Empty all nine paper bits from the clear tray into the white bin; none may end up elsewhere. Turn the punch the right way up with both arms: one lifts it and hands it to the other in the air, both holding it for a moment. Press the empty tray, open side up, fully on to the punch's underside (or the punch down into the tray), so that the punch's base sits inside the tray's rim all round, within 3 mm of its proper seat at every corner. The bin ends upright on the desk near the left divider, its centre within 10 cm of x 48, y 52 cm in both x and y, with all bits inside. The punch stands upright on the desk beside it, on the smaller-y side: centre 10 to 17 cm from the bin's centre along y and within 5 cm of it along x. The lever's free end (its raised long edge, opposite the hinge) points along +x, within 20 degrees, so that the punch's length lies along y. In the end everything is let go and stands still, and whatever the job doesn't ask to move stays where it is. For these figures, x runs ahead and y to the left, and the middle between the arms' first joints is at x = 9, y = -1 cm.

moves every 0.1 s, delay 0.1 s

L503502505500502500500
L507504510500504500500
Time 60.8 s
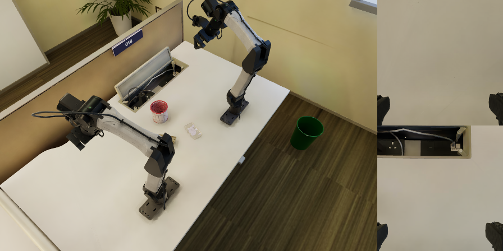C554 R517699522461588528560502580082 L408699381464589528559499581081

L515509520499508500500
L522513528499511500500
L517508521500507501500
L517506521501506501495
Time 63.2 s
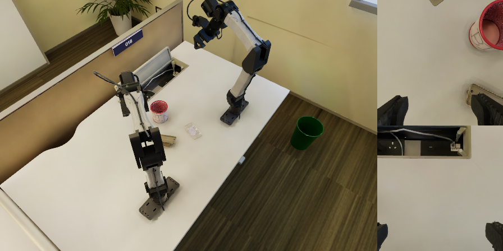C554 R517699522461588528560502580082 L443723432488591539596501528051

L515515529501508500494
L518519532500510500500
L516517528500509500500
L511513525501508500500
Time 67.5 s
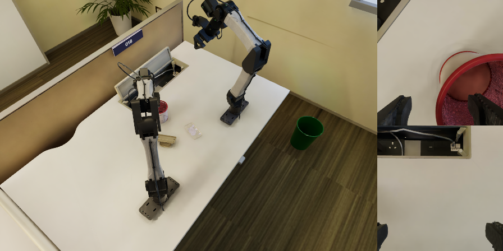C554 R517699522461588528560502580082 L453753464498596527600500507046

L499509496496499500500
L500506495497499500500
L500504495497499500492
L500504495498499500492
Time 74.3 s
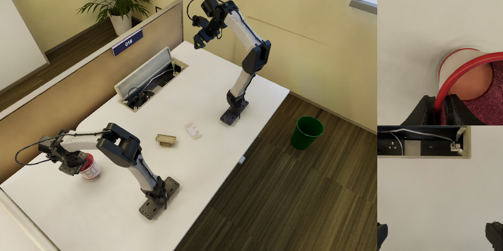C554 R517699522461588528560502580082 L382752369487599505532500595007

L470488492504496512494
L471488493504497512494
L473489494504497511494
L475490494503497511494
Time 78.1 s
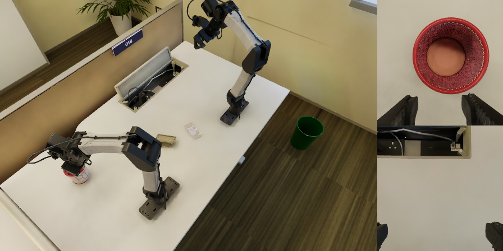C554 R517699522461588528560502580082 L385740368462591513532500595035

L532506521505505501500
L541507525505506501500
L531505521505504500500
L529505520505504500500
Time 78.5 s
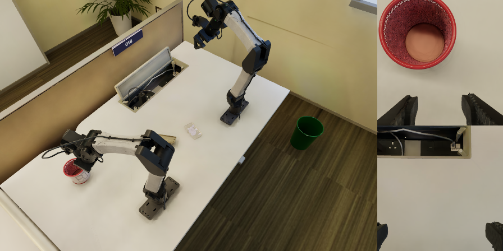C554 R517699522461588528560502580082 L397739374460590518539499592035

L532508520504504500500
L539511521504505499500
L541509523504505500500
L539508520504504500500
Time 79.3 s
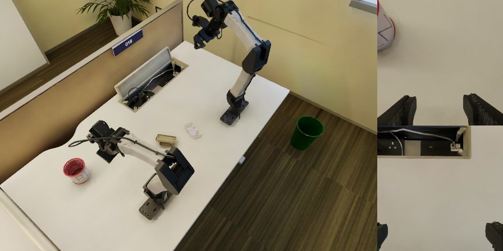C554 R517699522461588528560502580082 L417738386460586532552493585039

L534512514501502499500
L530512511501500499505
L529514510500500499500
L528515508500499499500
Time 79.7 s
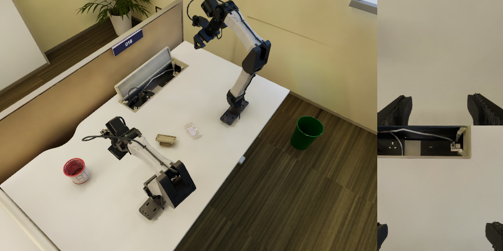C554 R517699522461588528560502580082 L428738393461584538559491580046

L526514508500499499500
L524514507500498499505
L523513507499498500505
L522513507499498500506
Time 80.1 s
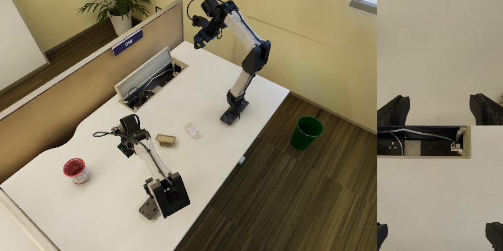C554 R517699522461588528560502580082 L438739397462583542563489577050

L522513506499498500500
L521514506500498501505
L521514506500498501500
L521513507500498501500
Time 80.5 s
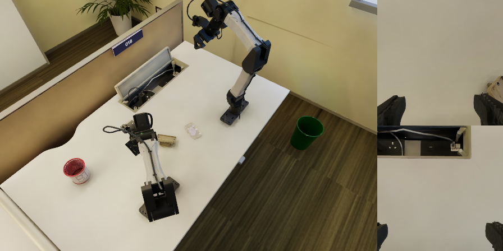C554 R517699522461588528560502580082 L446741401464582545567489574056

L520512509501498502500
L520512510501498502506
L521513510501498502506
L522513512501498503506
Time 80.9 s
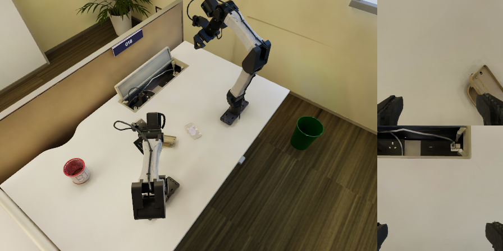C554 R517699522461588528560502580082 L455742404466581548570488570061

L523513513502498503500
L525513514502499503500
L526512515503499503500
L529512517504500504505
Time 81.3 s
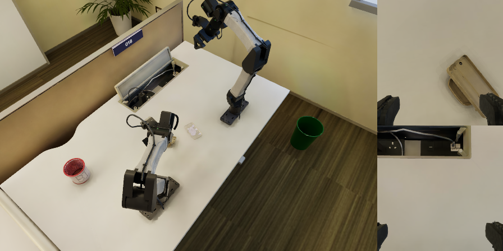C554 R517699522461588528560502580082 L463744408467580550573488567065

L532511520505500504505
L521506516505498503500
L522504517506498502500
L527502520507500502500
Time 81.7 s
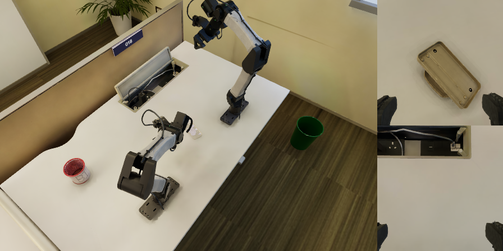C554 R517699522461588528560502580082 L475748413468579552578490562070

L530504520507501503500
L533507521506502503506
L533507522507501503506
L537507524507502503500
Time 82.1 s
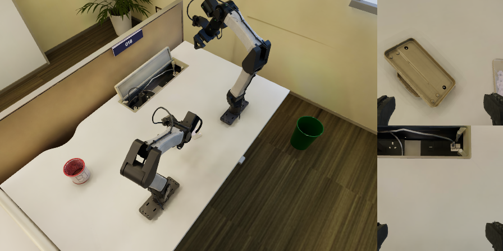C554 R517699522461588528560502580082 L484750418470577556581489558074

L527505519507501503500
L526506518507501503500
L528508518507502503500
L534511520506503504500
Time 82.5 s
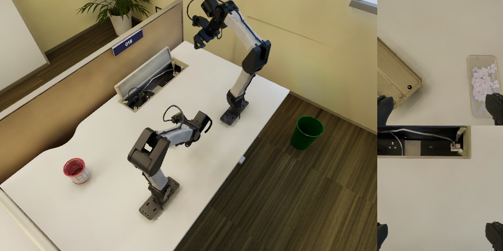C554 R517699522461588528560502580082 L494752424471574561583488554075

L529510517505502503500
L523509514505501503500
L519509512505501503500
L517511510504501503500
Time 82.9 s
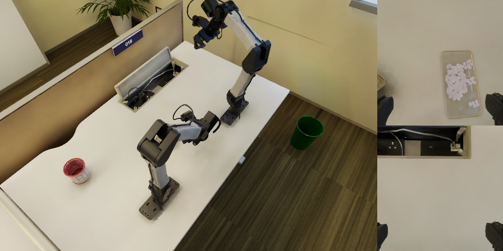C554 R517699522461588528560502580082 L504754429473572564586488550075

L515512508504501503500
L512510507503500503500
L510509506503500503500
L509508505503500503500
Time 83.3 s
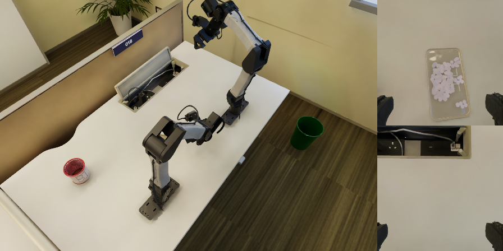C554 R517699522461588528560502580082 L508757431474571566587487548075

L508509504503500504500
L508510503502500504500
L508510503502500504500
L505508502502500503500
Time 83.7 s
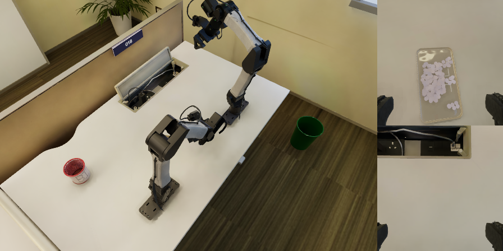C554 R517699522461588528560502580082 L511758433475570567588487546075

L503507501502500503500
L501506500501499504500
L500507499501499504500
L500507499501499504500
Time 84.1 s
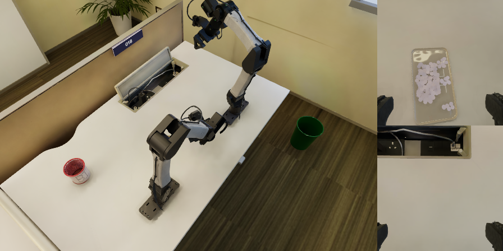C554 R517699522461588528560502580082 L512758434475569568588486546075

L499508498500500504500
L499507498500500503500
L498504498
L498503499
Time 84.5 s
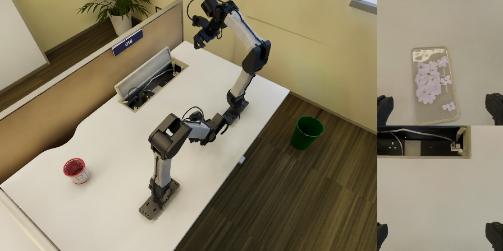C554 R517699522461588528560502580082 L512759434474568568588488546075

L498503498
L498504498
L498504497
L498503498
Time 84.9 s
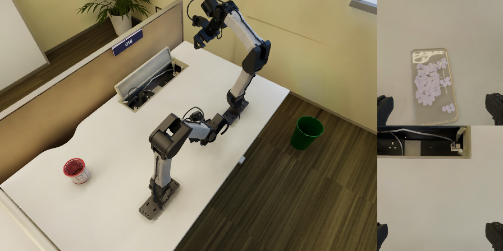C554 R517699522461588528560502580082 L512759434473567569588488546075

L499502498
hold
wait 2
L500502502499497500500
L500503504498494501500
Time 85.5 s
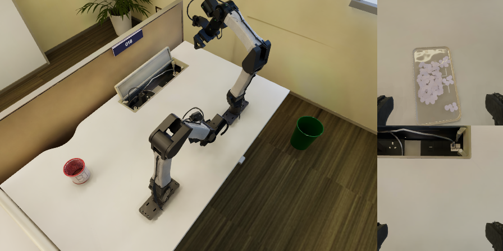C554 R517699522461588528560502580082 L512760433473568569588489546075

L500505506498493501500
L500502508499493501500
L499500507499493501500
L498500506499494501500
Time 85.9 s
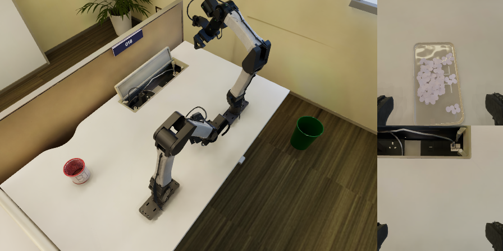C554 R517699522461588528560502580082 L512763434468569565586492551075

L499501506499495501500
L498502505499496502500
L498503505499497502500
L498503505499497502500
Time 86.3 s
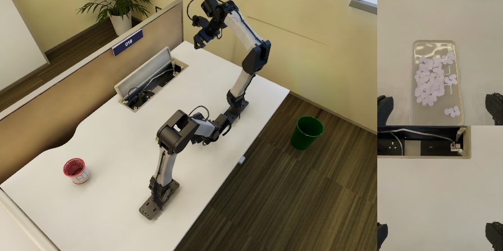C554 R517699522461588528560502580082 L512765435465570563584493554075

L498502505499497502500
L499501505499498502500
L498502505
L498502504499498502500
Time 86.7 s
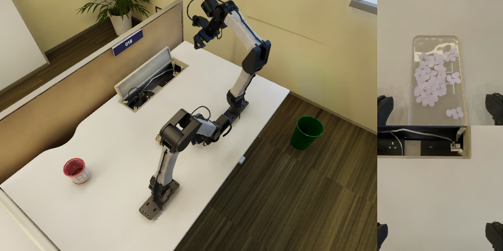C554 R517699522461588528560502580082 L512768435463570561584496555075

L498503505499498502500
L498504505499498502500
L498503505
L498503505499498502500
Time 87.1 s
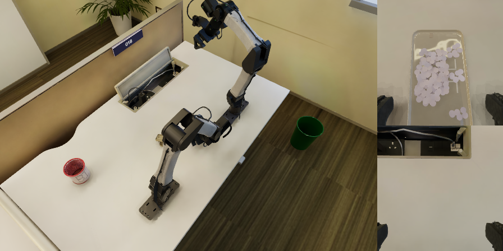C554 R517699522461588528560502580082 L512770435462571559583499555075

L499503505
L499501506
L498502504499499501500
L499504503498499501500
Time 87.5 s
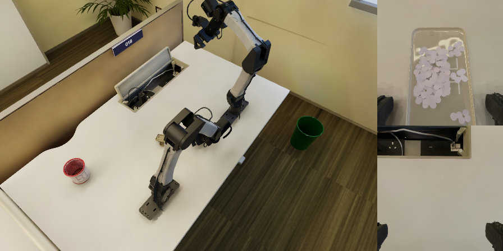C554 R517699522461588528560502580082 L512771435460571559583501555075

L499506503498499502500
L499509503497499502500
L499511502496499501500
L500513500495499501500
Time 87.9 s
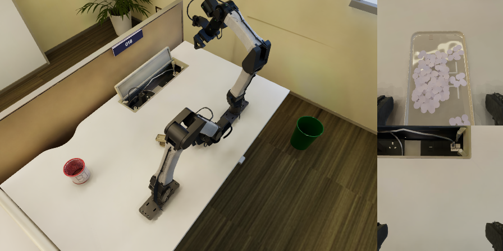C554 R517699522461588528560502580082 L512772436458569559583502556075

L500500500500500500500
L500500500
hold
hold
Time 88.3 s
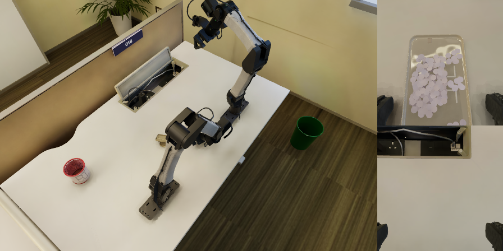C554 R517699522461588528560502580082 L512772437457567560583502556075

L499501499499500500460
L499501498498500500460
L499501499498500500478
L500501499499500499482
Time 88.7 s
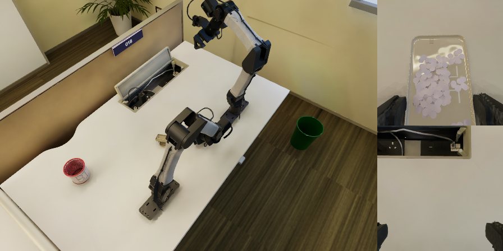C554 R517699522461588528560502580082 L511772437456567560582503556054

L501501499499500499482
L501501499499500499482
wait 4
L501498499
L500495499
L495482498499498499490
L490468496499496500490
L474454490500490500490
L459441489503483501490
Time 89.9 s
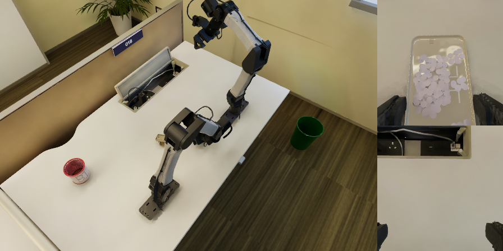C554 R517699522461588528560502580082 L510769435457570557582504557054

L451445489504480501490
L449455488503480502490
L451465486503481504490
L463474489502486504490
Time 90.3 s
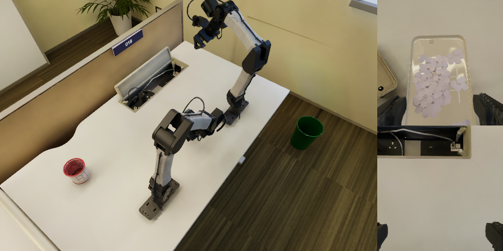C554 R517699522461588528560502580082 L498756431449571549571502571054

L463476489503486504490
L459476488503485504490
L453475486503482504490
L462479489503486505490
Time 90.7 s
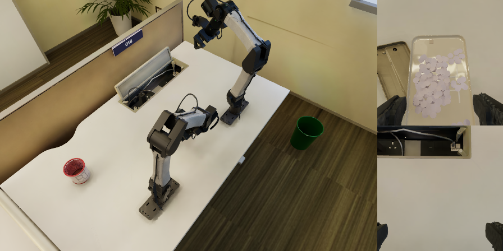C554 R517699522461588528560502580082 L488752427442571540559503581054

L462481487502487505490
L459483485502486505490
L452481483502483505490
L449480482502482505490
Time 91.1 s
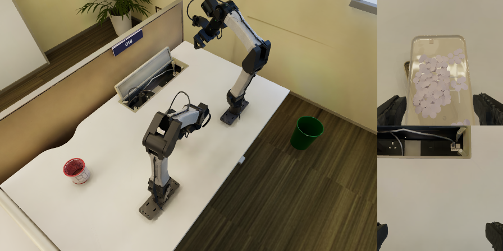C554 R517699522461588528560502580082 L477748423437571531546503589054

L450481481502482505490
L453484481501484505490
L453485481501484505490
L453485481500484505490
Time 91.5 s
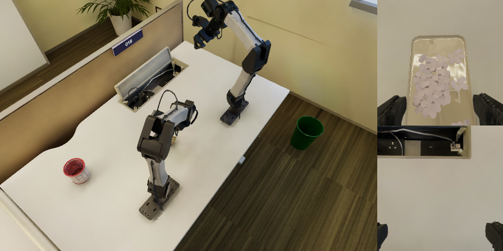C554 R517699522461588528560502580082 L463745418432571518528502596054

L460486483500486505490
L460487483500486505490
L458488482500486506490
L464489485500489505490
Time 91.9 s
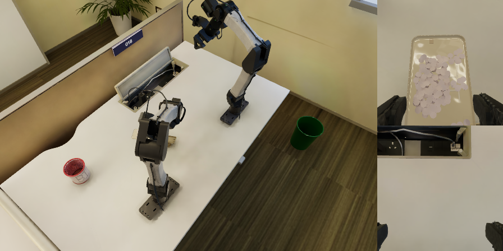C554 R517699522461588528560502580082 L452744413430571506511503599054

L463489484499488505490
L461488484499488506490
L467489486499491506490
L465489486499490505490
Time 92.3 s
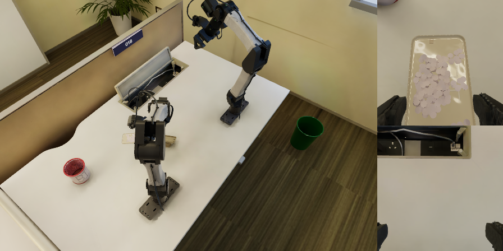C554 R517699522461588528560502580082 L441743408430571495495502600054

L462488486499489506490
L467488489499491506490
L465488489499490506490
L462488491499490506490
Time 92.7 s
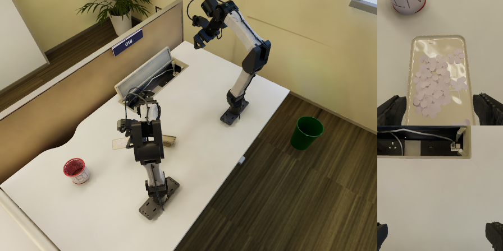C554 R517699522461588528560502580082 L432743402431571484481504598054

L467488494500492506490
L463489494499490506490
L461491493498490506490
L465491495498491506490
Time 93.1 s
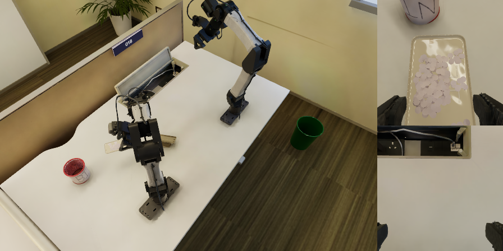C554 R517699522461588528560502580082 L423743399434571476469504595054

L461491492498490506490
L459491491498489506490
L462490493498491506490
L459492490498489506490
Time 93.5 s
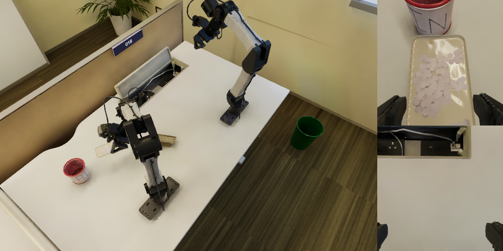C554 R517699522461588528560502580082 L413743395438571467456504590054

L461492491497490506490
L459492490497489506490
L462493490497490506490
L468492491497492506490
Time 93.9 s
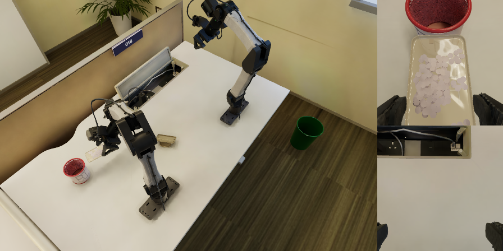C554 R517699522461588528560502580082 L403744391443571458444504583054

L473492493497494506490
L476491494496495505490
L478491495496496505490
L480491494496496505490
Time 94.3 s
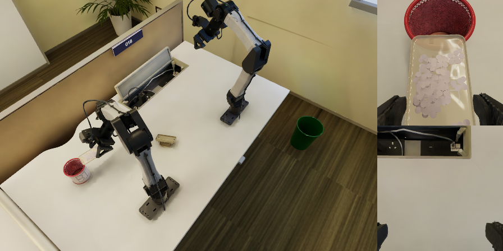C554 R517699522461588528560502580082 L397745389446571455438503578054

L483492493496496505490
L483492492495496505490
L483492493495496505490
L485492493495497505490
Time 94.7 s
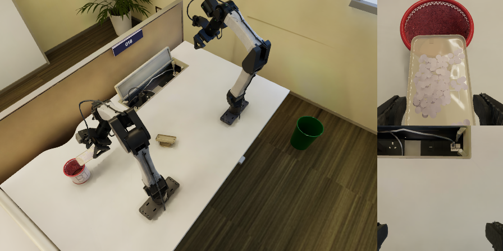C554 R517699522461588528560502580082 L394745389448571453435503576054

L488491493495498505490
L490490494495499505490
L491490495495499505490
L491490495495499505490
